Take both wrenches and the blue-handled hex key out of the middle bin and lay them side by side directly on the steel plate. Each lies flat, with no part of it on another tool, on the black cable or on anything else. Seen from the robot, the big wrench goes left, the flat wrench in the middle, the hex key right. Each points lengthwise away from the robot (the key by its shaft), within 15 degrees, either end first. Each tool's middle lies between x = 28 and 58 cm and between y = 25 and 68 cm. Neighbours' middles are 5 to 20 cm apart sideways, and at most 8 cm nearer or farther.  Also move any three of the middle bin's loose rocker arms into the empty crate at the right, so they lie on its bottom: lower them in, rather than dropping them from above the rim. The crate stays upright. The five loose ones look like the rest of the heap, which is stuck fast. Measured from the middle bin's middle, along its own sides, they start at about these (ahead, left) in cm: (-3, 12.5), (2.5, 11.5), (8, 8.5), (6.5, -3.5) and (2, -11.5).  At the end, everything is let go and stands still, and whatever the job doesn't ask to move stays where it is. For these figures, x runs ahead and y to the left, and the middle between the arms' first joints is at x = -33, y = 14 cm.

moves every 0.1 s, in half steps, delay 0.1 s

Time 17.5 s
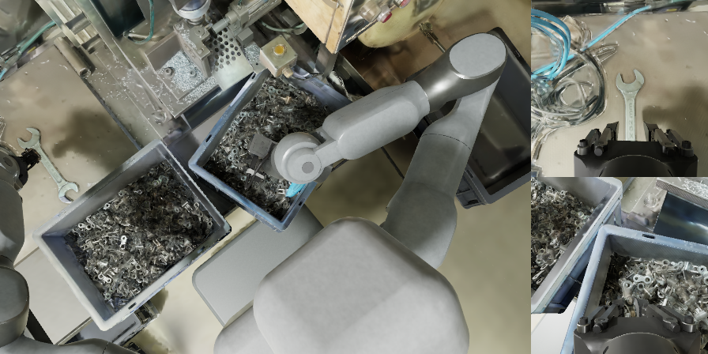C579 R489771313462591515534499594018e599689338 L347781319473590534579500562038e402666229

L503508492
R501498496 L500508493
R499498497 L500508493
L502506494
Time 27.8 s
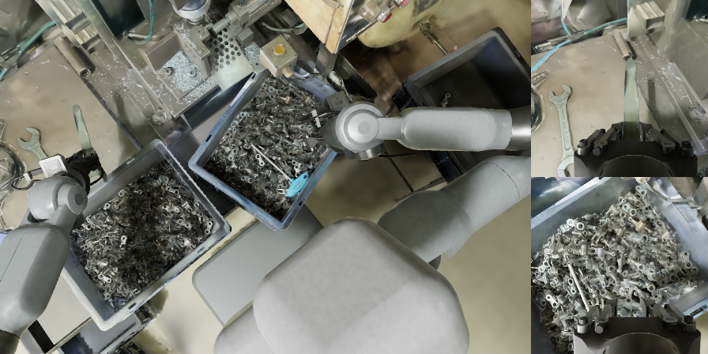C579 R528771326477596517588513545034e634685309 L387765323477579557593501536025e395668202

R397508413493460500500 L367516558500460500490
R409506412494462498500 L388546552502466501490
R414506413496464499500 L407578538502472501490
R439506430497472501500 L451590515498484499490
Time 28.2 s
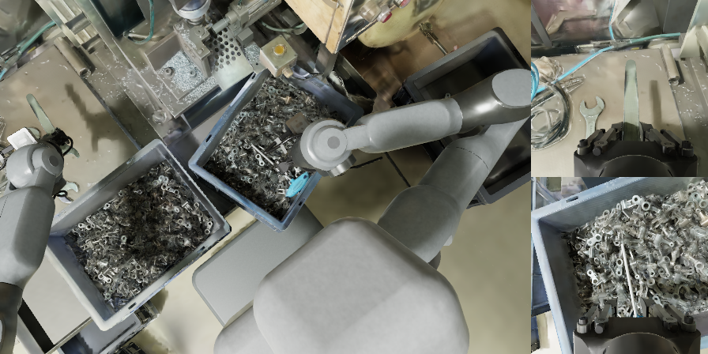C579 R511773311476597508575513565034e617700327 L364771334463578550581501559025e397672217

R456504447496480502500e441508537 L478570504500494500490
R481502475499490502500e472488520 L494534501
R492498497 L499516497
R496498502
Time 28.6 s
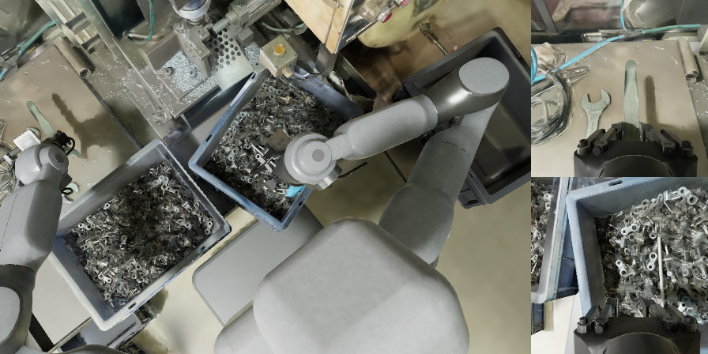C579 R504774302475597503567515573034e606704333 L360782335461579548578500562025e397680223

hold
hold
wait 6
R496522499 L500524500
R491544499 L500550500
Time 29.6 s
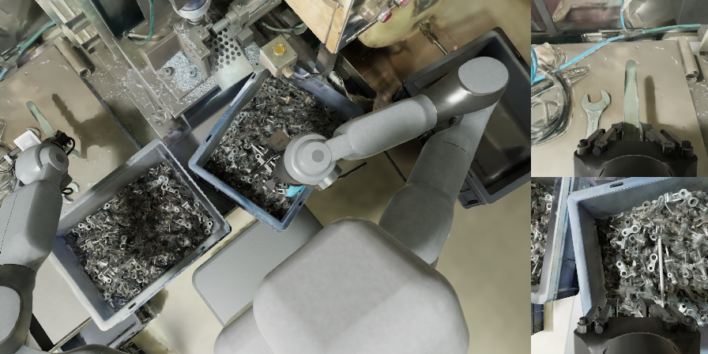C579 R503774303474596505567515573034e605705334 L359783336461578549578500562025e398682224

R490580493 L502594497
R487604491498498496500e472526510 L499620497
R493590486496498495500e472516510 L500604493
R497560491 L496570492
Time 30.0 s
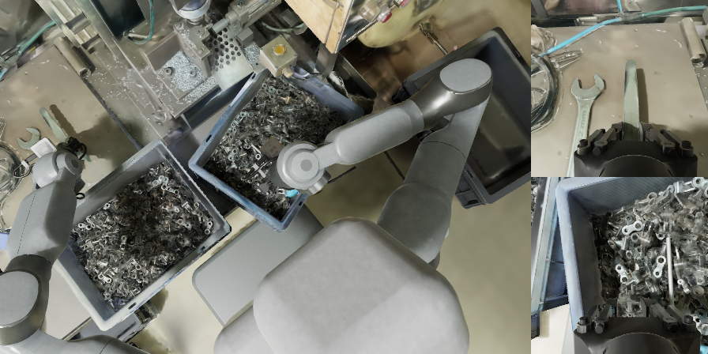C579 R500791302475597504566514573034e602709334 L361804335462579548579500562025e399690229

R495534497 L493532500
R501524496 L496522499
R501512496498500499466 L497510501497500501514
R501506498498500499466 L498504499497500501512
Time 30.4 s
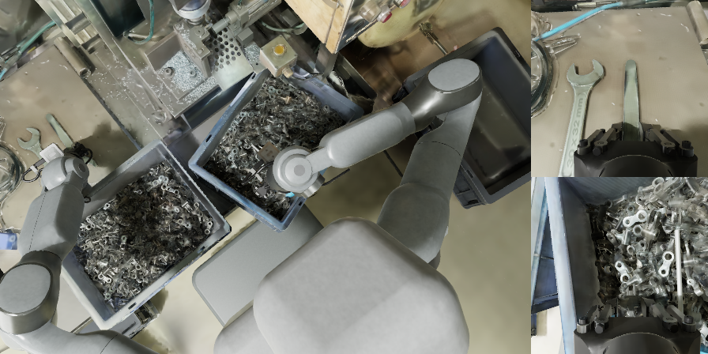C579 R499796302475597504566514574024e600710335 L360809335461579548578501562025e401695231

R501502498498500499476 L499498502500500500509
R501502498498500499480e497488505 L498500499
R501478498498500499480e497478508 L503474492
R501454498500500500480 L506450487e490454483
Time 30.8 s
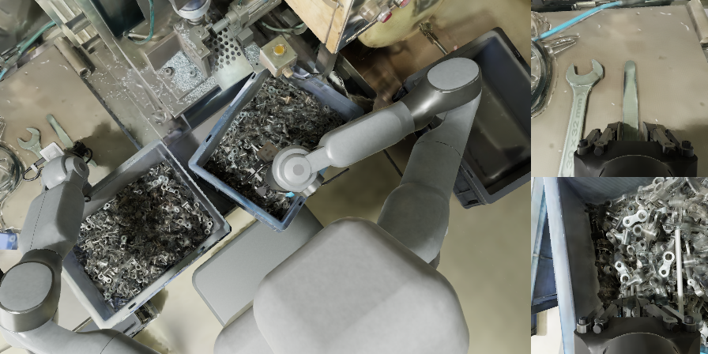C579 R500795302476597502567515573020e599708336 L360808335461579548578501562035e400692229

R498410503 L513404485e481426463
R498380503 L520376477
R492390509 L520390482
R491418510e495446511 L521422490
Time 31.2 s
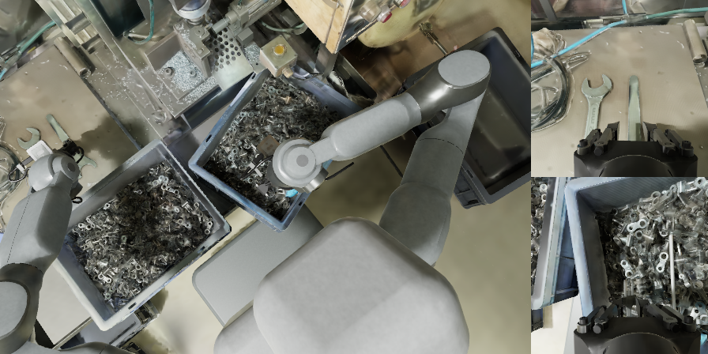C579 R500777301476597502567515573020e599702337 L361786332460578548578501563035e397681223

R496458507e497458508 L516468491
R496482509 L505488496
L504502498
hold
